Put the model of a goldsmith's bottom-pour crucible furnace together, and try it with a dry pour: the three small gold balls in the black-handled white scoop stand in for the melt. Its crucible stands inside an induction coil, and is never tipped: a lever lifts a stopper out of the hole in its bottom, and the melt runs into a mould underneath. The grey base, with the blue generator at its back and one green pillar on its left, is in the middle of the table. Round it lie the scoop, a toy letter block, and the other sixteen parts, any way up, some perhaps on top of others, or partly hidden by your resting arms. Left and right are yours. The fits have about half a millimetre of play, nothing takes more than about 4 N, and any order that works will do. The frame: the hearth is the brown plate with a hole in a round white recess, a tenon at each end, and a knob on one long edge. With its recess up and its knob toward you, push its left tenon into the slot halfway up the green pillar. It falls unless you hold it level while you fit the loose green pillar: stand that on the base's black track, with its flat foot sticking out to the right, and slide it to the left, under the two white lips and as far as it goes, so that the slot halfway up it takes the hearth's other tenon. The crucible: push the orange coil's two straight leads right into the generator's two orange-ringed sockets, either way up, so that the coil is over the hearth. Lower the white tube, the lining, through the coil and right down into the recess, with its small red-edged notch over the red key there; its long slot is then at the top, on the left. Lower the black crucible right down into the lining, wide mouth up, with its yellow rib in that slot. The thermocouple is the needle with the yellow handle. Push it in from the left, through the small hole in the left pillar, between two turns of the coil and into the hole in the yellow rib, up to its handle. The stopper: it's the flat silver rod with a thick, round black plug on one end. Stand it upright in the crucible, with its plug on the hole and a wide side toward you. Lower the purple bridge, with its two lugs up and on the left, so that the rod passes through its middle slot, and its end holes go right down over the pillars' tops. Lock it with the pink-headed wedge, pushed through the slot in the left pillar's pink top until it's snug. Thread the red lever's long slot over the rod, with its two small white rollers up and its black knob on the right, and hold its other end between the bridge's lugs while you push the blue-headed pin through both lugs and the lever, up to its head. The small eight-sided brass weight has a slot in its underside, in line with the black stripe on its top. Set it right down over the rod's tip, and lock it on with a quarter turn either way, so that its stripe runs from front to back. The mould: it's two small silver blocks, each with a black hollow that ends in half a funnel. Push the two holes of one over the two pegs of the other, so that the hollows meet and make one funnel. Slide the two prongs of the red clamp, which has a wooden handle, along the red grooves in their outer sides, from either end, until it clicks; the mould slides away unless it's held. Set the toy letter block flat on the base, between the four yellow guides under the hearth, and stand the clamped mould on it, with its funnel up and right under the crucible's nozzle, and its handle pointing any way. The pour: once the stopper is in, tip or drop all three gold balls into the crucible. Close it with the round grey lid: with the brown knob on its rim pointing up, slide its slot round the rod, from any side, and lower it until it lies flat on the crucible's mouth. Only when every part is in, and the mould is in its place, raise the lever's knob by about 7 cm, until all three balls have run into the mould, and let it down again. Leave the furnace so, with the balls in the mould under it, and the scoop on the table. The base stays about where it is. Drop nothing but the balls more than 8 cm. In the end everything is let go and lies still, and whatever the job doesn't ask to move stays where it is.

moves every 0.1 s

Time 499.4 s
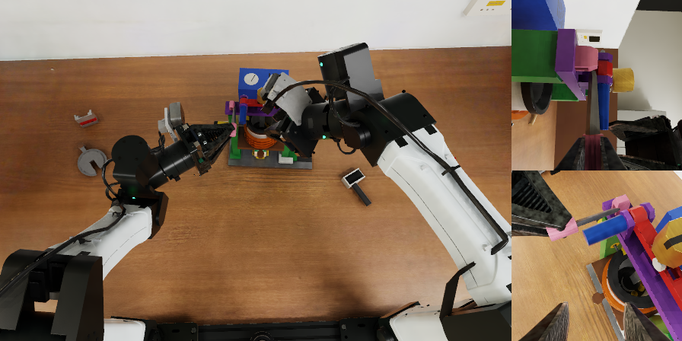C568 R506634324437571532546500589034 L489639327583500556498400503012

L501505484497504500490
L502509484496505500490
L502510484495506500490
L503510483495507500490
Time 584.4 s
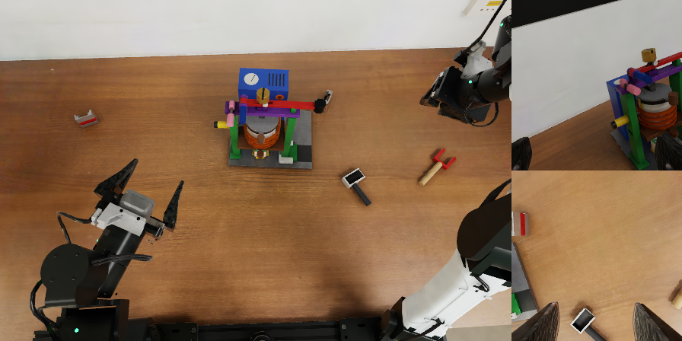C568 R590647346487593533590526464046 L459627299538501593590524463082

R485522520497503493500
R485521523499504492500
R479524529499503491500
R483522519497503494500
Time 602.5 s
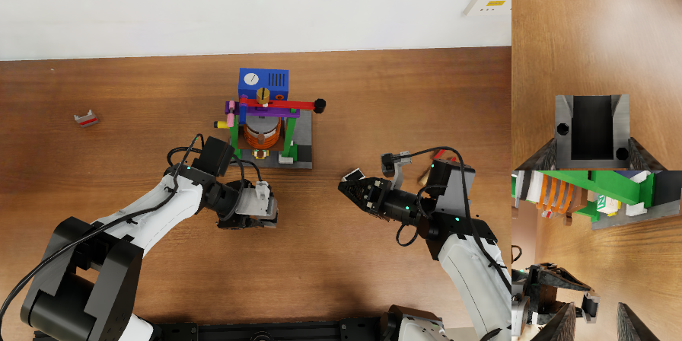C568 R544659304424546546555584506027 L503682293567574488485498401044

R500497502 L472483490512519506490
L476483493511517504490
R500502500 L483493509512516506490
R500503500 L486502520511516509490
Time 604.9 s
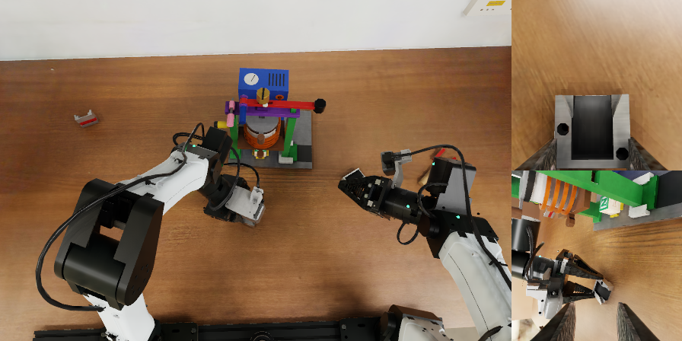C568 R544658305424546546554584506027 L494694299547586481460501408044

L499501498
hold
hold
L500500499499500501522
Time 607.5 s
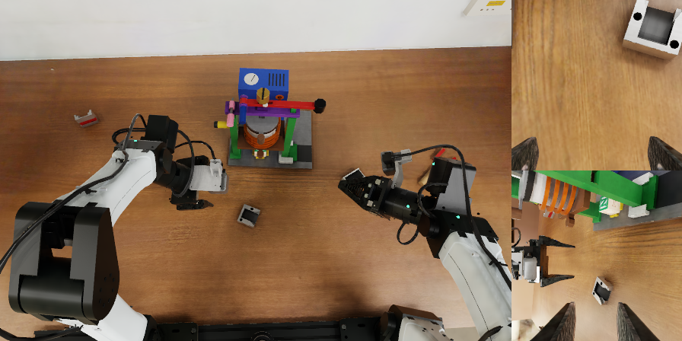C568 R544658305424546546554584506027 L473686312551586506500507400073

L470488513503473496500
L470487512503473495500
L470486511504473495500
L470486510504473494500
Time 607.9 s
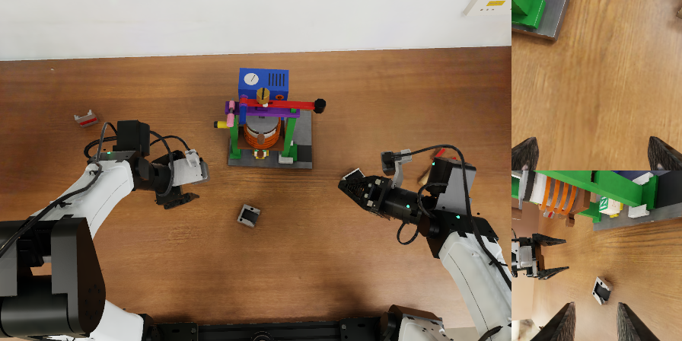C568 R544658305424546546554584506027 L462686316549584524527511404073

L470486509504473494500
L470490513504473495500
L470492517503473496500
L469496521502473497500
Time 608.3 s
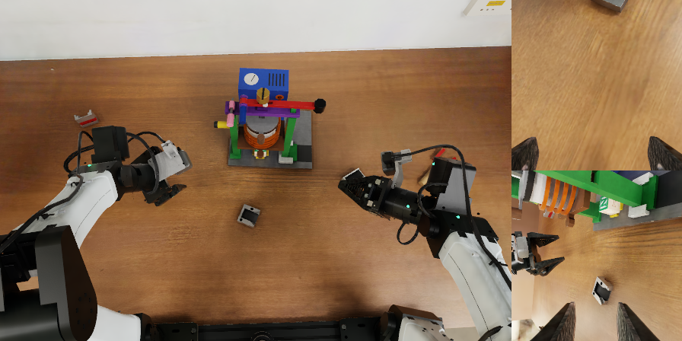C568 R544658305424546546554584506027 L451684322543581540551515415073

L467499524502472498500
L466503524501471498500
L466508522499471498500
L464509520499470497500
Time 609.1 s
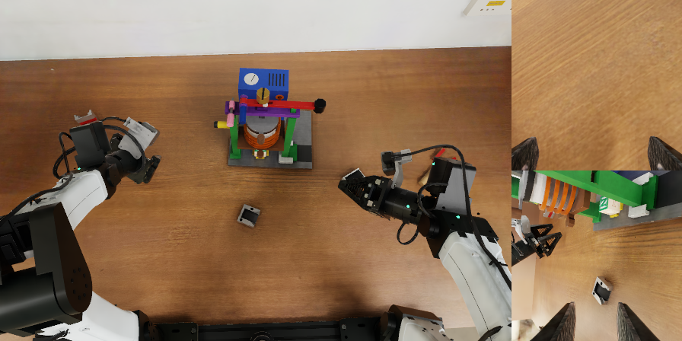C568 R544658305424546546554584506027 L430687338517575564586520454073

L460499519505471495500
L460497518506471494500
L459496517507471494500
L458493517509471494500
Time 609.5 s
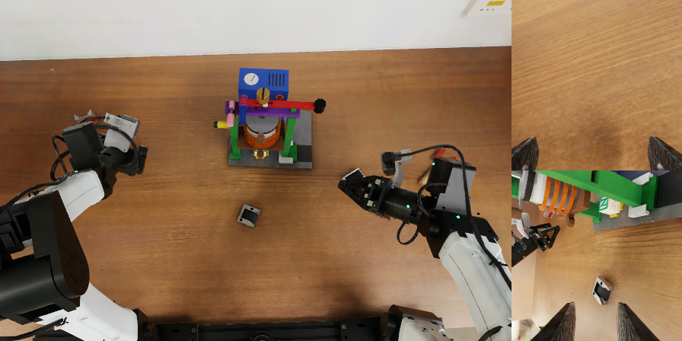C568 R544658305424546546554584506027 L419688343502570571596519479073

L458492516510472494500
L458491514510472493500
L458491513511473492500
L457488513512473492500
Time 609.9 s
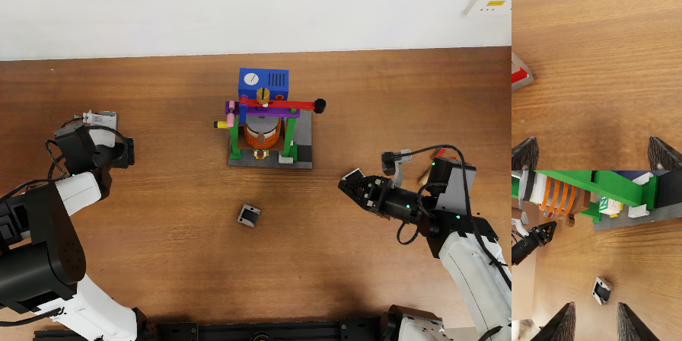C568 R544658305424546546554584506027 L408688346488563576599514504073

L457486512513473493500
L458486511514474493500
L462487509513477493500
L469489507511481494500
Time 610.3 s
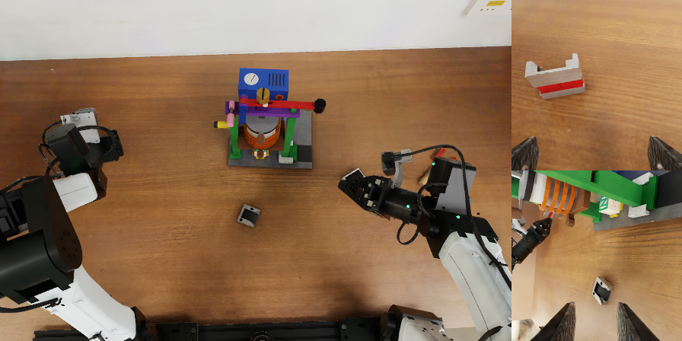C568 R544658305424546546554584506027 L398686348474556579596506527073

L475491509509486496500
L479492512507489497500
L481493512506491498500
L483492511506492499500
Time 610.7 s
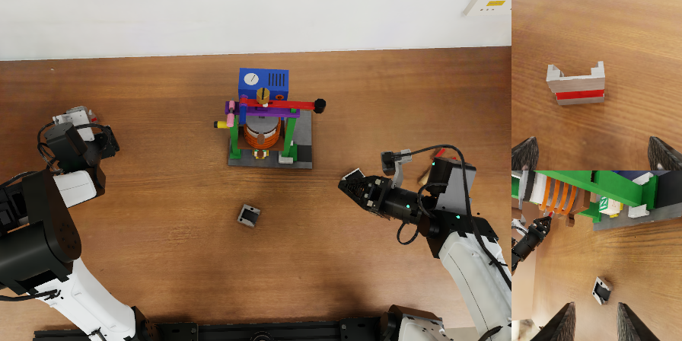C568 R544658305424546546554584506027 L394687350470554579594502534073

L485491510506493499500
L486492510505495500500
L487492511505495500500
L487493512504496501500
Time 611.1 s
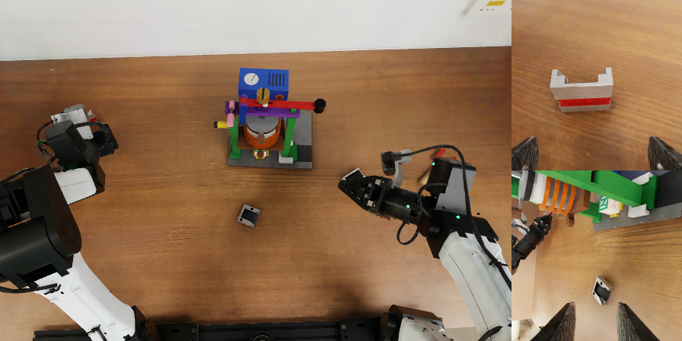C568 R544658305424546546554584506027 L392689352469553579593501536073

L489492510504496501500
L490490507504496501500
L491490505504496500500
L491489505504496500500
L492489505504497501500
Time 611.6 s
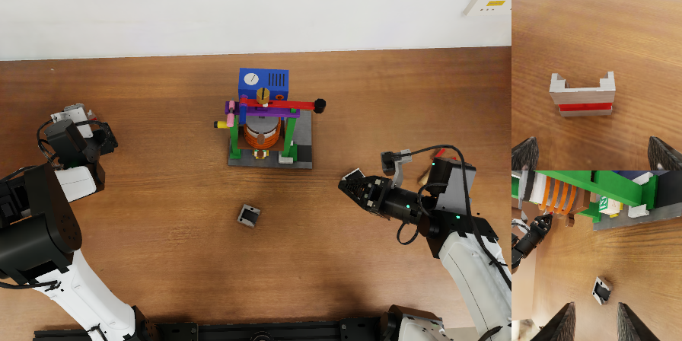C568 R544658305424546546554584506027 L392689353468553579593501537073

L492489505504497501500
L493492504503497501500
L495495502502498500500
L497497501
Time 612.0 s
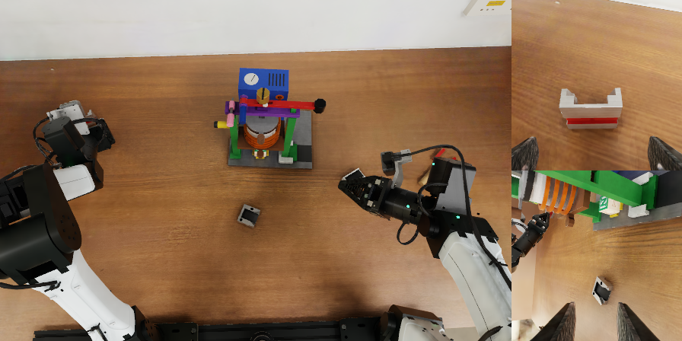C568 R544658305424546546554584506027 L390687354466551579592500539073

hold
hold
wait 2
L499501504
L497503507501500501500
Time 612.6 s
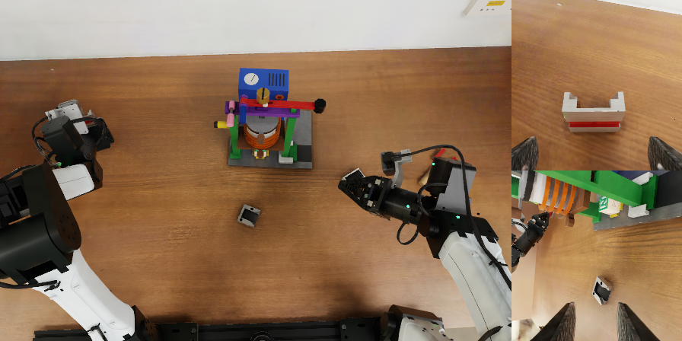C568 R544658305424546546554584506027 L389686355466550580592500540073

L496506511
L496510511
L496509510
L497507508
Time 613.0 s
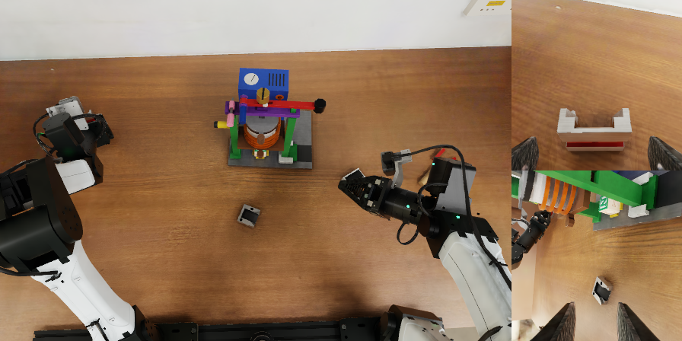C568 R544658305424546546554584506027 L387688359465549580592500540073

L498506507
L498507506
L498508506
L499508504
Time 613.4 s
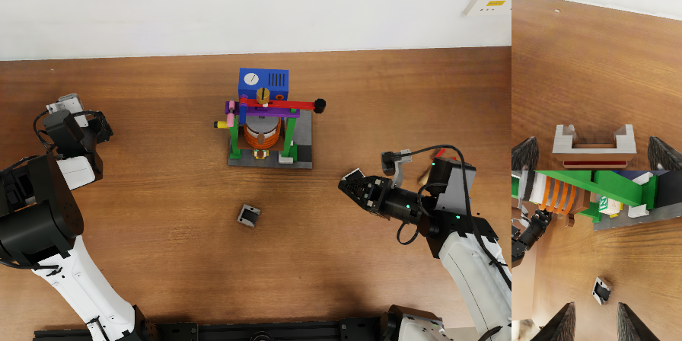C568 R544658305424546546554584506027 L386689362465548580592500540073

L500507503
L500507501
L501506500
L501506499
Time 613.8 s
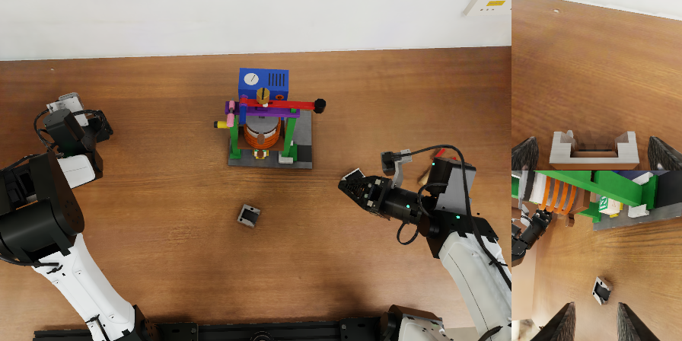C568 R544658305424546546554584506027 L386690363465548580592500540073

L501505499
L501505499
L502505498
L502504499
L501503499499500500460
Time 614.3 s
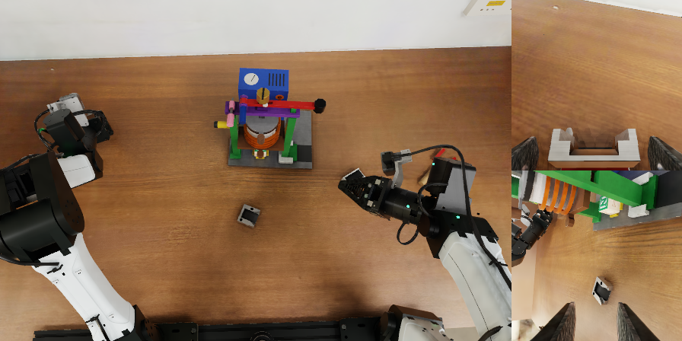C568 R544658305424546546554584506027 L386691363465549580592500540063

L501502499499501500460
L501501500500501500460
L501501500500501500460
L501501500500500500460
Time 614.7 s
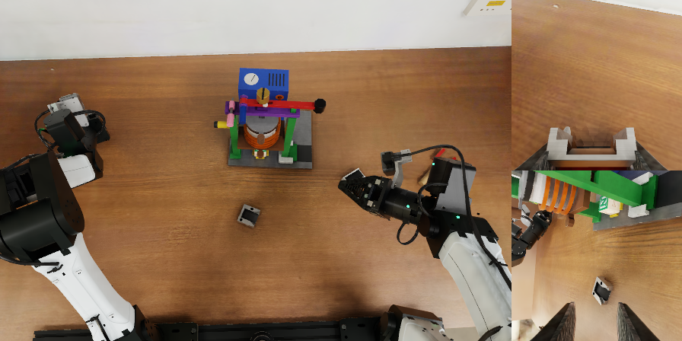C568 R544658305424546546554584506027 L386691362465549580592500540044

L501501500500500500460
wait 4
R500499500502500497500 L501495499
R500498500503501495500 L500490499
R504494501507502489500 L501480499
R505490501511503484500 L501470499
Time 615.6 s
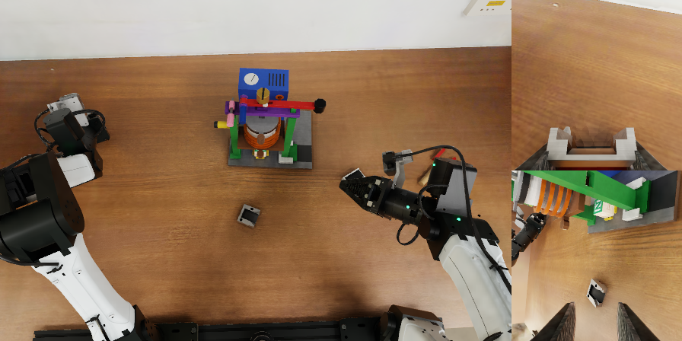C568 R545658305427549548559581507027 L386691362466551579592500540044

R507486501514503480500 L511466499499503501490
R509486502515504479500 L519464501500506504490
R511486502515504479500 L532462501501511506490
R512486502514505480500 L543461500500515508490
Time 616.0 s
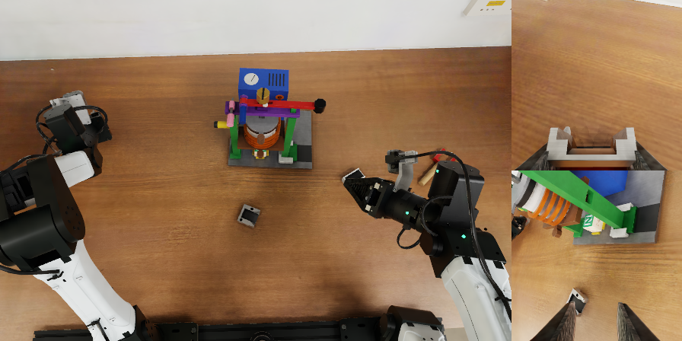C568 R547654305439554558573567515027 L391688361469555577593503535044

R511488502511504483500 L543465497499515508490
R511488501511504484500 L544468495499516509490
R511486501511504484500 L545471492499517509490
R511483500512504484500 L546473490499517508490
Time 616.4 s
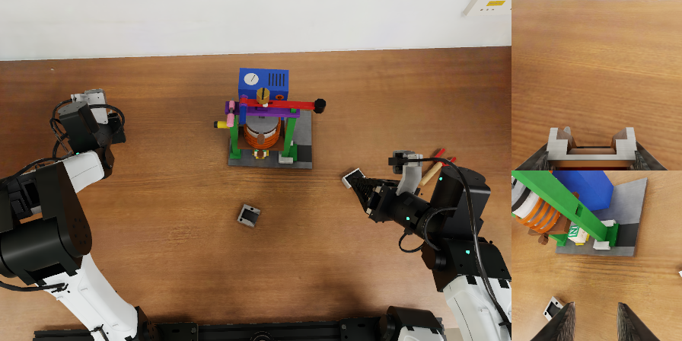C568 R549651305449556566583553518027 L404685359476558578597510522044

R512482499511505484500 L547473489499518508490
R513481499512506484500 L548473487499518508490
R513480500512506484500 L546473486499518508490
R514479499512506484500 L546474484500519508490
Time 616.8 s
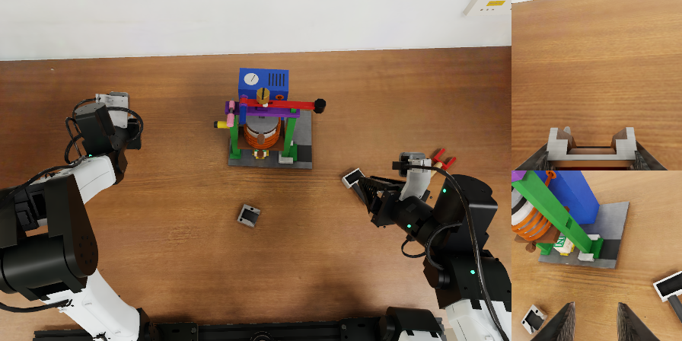C568 R552647304460555574590539519027 L417682355485561577598517505044

R515479497511507484500 L546476482500519508490
R515477497511507485500 L543478482500518507490
R516474496513507485500 L544480480500519507490
R517472495513508485500 L544480477500520508490
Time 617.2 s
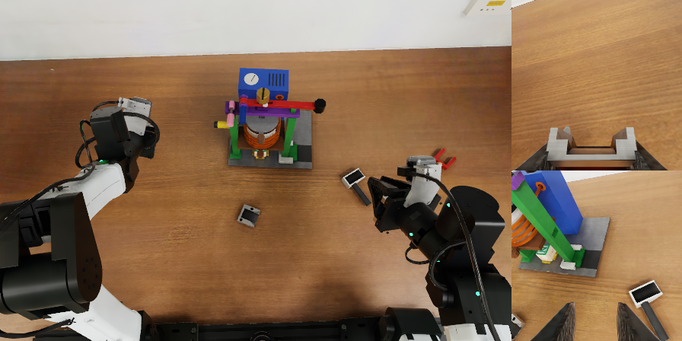C568 R556643302472551581595525517027 L430680350494565576597523488044

R516473495512508486500 L541481477500519507490
R517473493512509486500 L541482476501519507490
R519471492512509486500 L540483474501520507490
R518472492511509487500 L538486474501519507490
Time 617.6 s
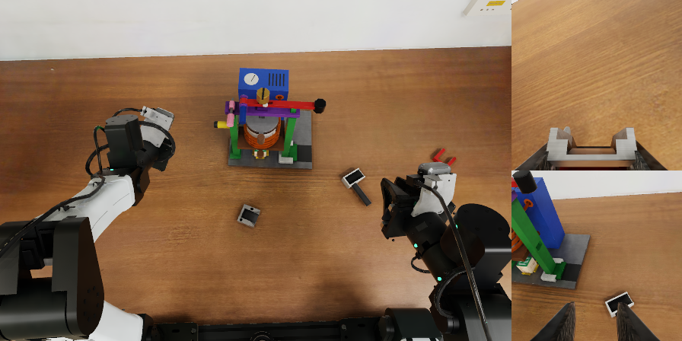C568 R560637300484545588599512512027 L441679342503567574591529471044

R515475493510508489500 L537486472501520507490
R512476494509506490500 L538488470501520507490
R511478494508505492500 L535488471501519506490
R508482496506504494500 L534489470501519506490
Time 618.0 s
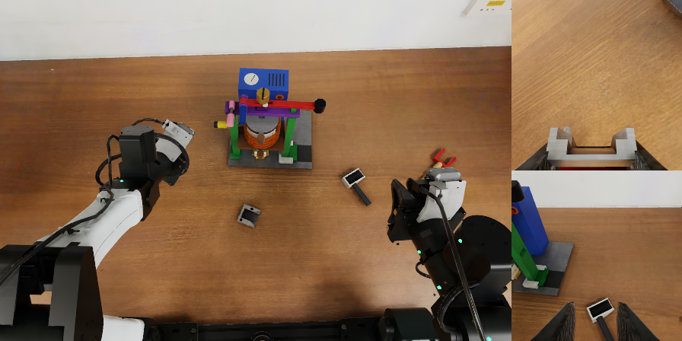C568 R563634298492540591600503508027 L451678334510570570583533455044

R505484497504503496500 L533491466501520506490
R503486498503502498500 L531492468502519505490
R502485498504501498500 L531493467502520505490
R502484498504501498500 L530495464501521505490
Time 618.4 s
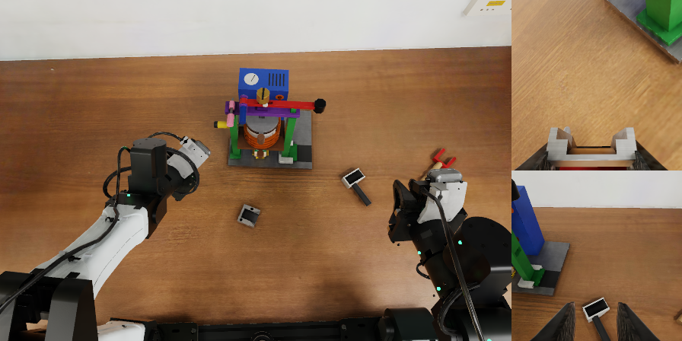C568 R564634298493541591600502507027 L460679325518573566571537440044

R502484498504501498500 L527495467501519505490
R501485499504501499500 L527496466502520505490
R500488499503500500500 L527498463502521505490
R500494499 L524499465501519504490
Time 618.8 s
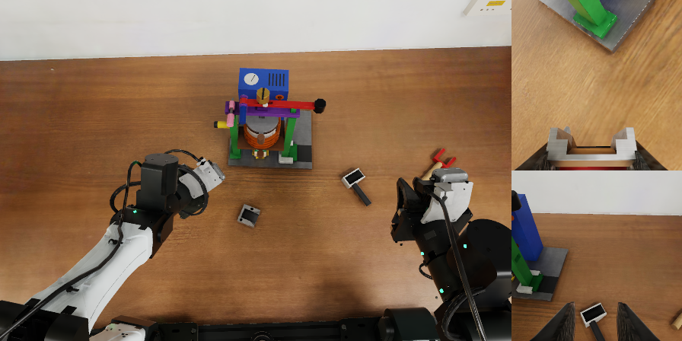C568 R564631298494538592600500506027 L467680315524576561557540428044

R500497500 L523500464501520504490
L524501462501521505490
L520500469501518504490
L519500479498516506490
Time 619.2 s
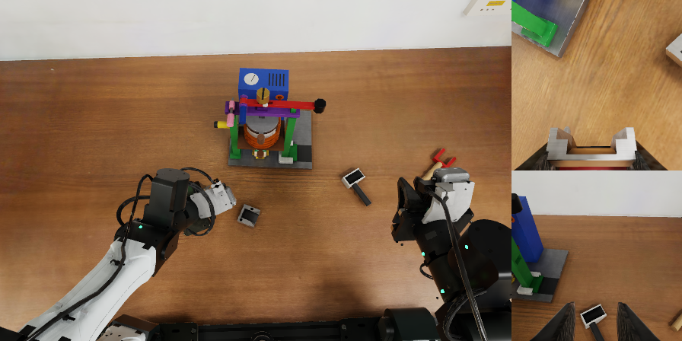C568 R564630298494538593600500506027 L472682305529579554542540418044

L518501485494514510490
L520499492492513513490
L519493506495511515490
L517492509496510517490
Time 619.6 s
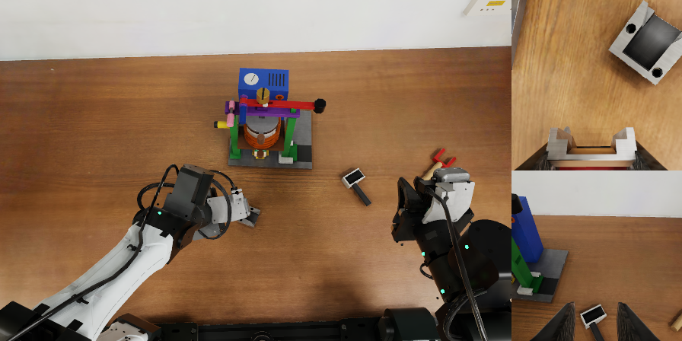C568 R564630298494538593600500506027 L478685301523590537524531408044

L515493507495510519490
L515492505496510519490
L514491506497510519490
L514490505497511519490
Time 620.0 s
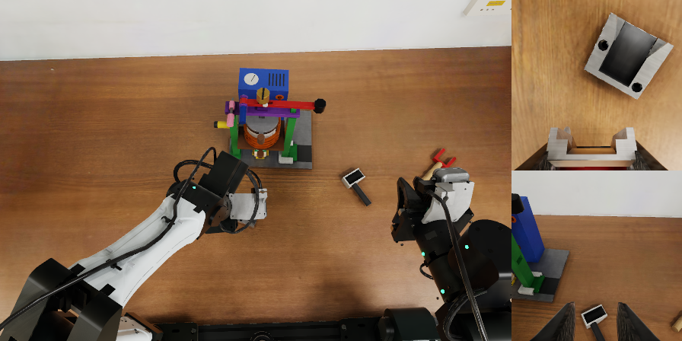C568 R564630298494538592600500506027 L483685300507597524508523403044

L513491504498511520490
L514490503499512520490
L513489502499513520490
L513488503499513519490
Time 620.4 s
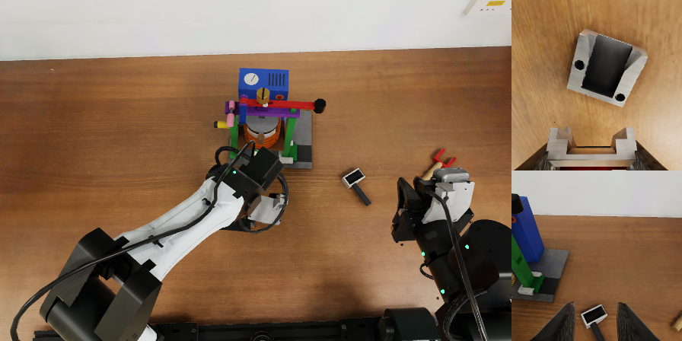C568 R564630298494538592600500506027 L488684299487598516490515402044

L513487503500513519490
L513487502500514519490
L514487501500515519490
L514487502501515519490
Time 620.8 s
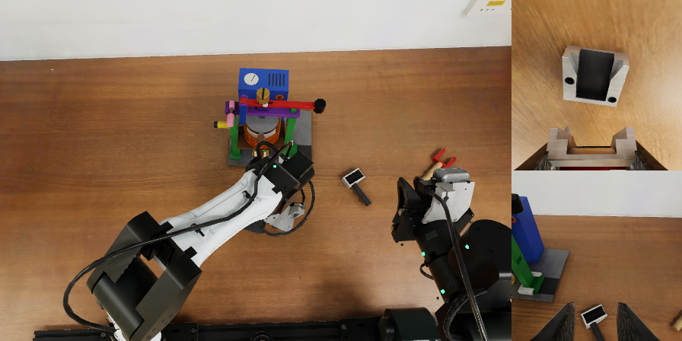C568 R564630298494538592600500506027 L493682297468594514474506404044

L514487502501515518490
L510494503502512513490
L507499504503509508490
L502502503503506506490
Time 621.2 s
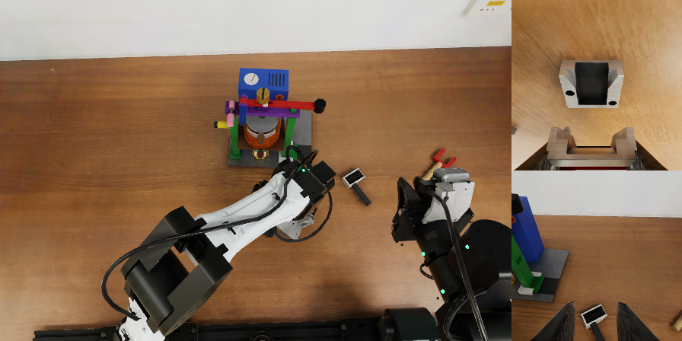C568 R564630298494538592600500506027 L496682297458589517464500407044

L503501503502505504490
L503501503502504502490
L503502503502503501490
L502503502502503501490
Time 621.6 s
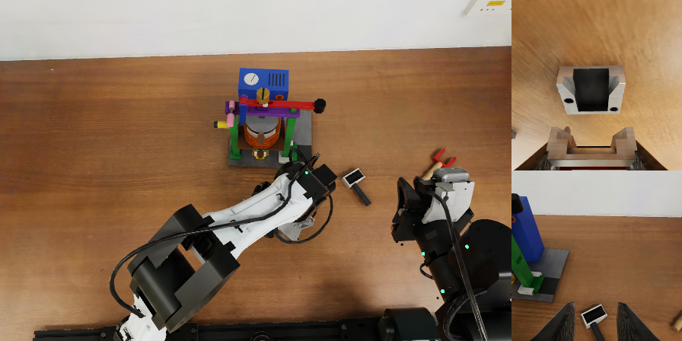C568 R564630298494538592600500506027 L496684298456588518462500407044

L502502501501503501490
L500501499501503501490
hold
L499498498
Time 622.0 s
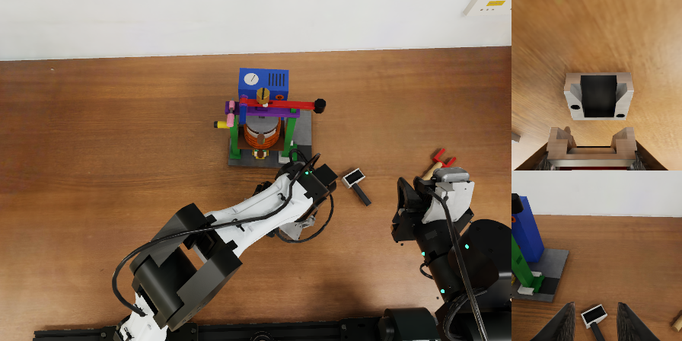C568 R564630298494538592600500506027 L496685298456588519462501408044

L498498497500502502490
L498498497500502502490
L499498498
L498499499
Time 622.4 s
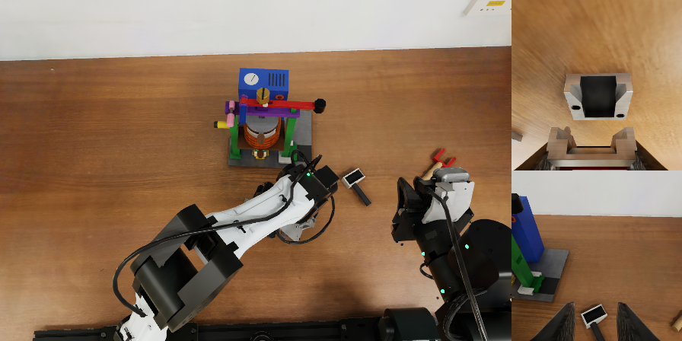C568 R564630298494538592600500506027 L497685298456588520461501408044

L498499499
L499499499
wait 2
L499500500
L499502500
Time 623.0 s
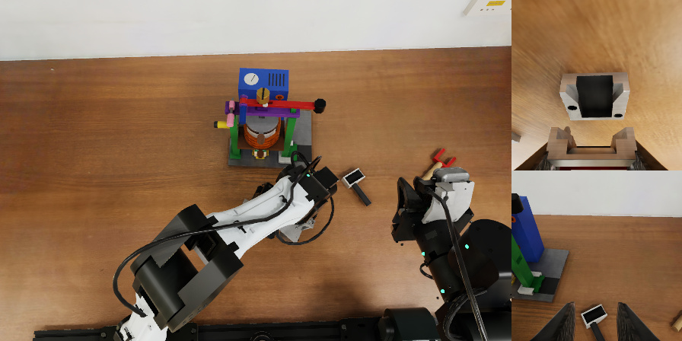C568 R564630298494538592600500506027 L496685298455587520460500408044

L499505500
L499506500500499500490
L499505500
L499506500
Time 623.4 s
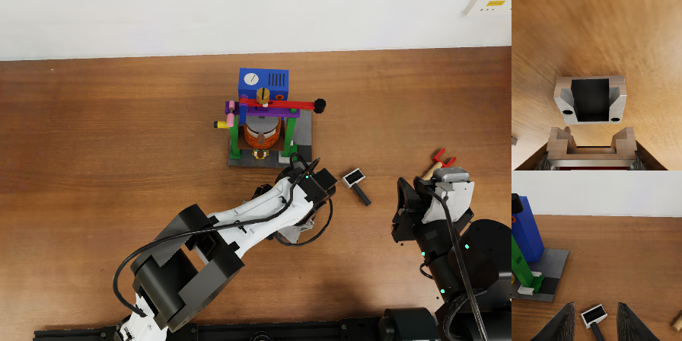C568 R564630298494538592600500506027 L496686297455587519460500408044

L499507500500498500490
L499506500
L499505500
L499505500
L499505500
L499504500
L499504500
L499504500
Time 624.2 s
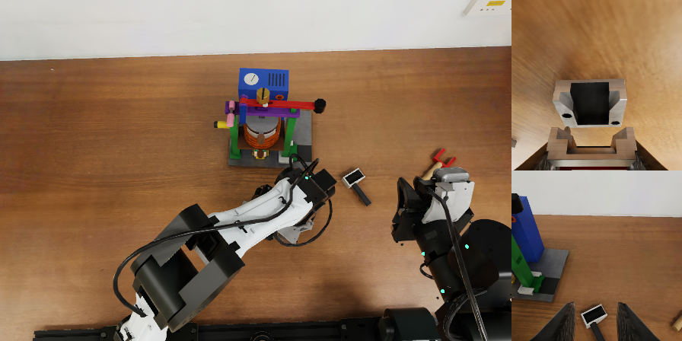C568 R564630298494538592600500506027 L496687297455587520460500408044

L499504500
L499503500
hold
hold
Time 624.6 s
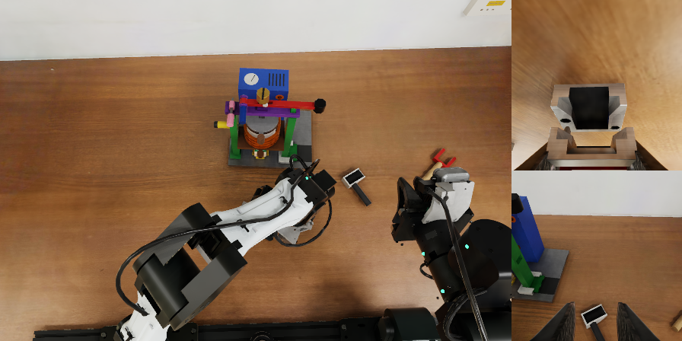C568 R564630298494538592600500506027 L496688297455587519461500408044

hold
L501501500
L501502501500499500490
L501501501
hold
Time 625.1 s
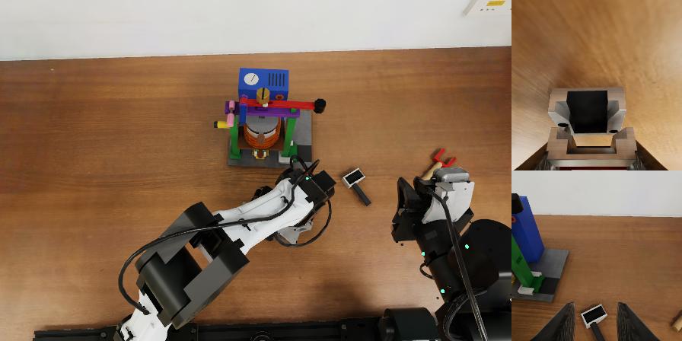C568 R564630298494538592600500506027 L495689297454587519462499408044

L502499501
L503498502
L502498501
L502498502
L503498502
L503498502
L503499502
L503499502
L502499502
L502499501
hold
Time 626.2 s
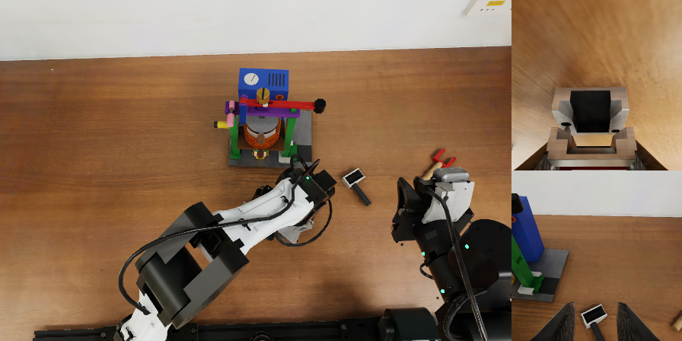C568 R564630298494538592600500506027 L496688297454587519462500408044

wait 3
L500503500
L500506500
L499506500
L498504499
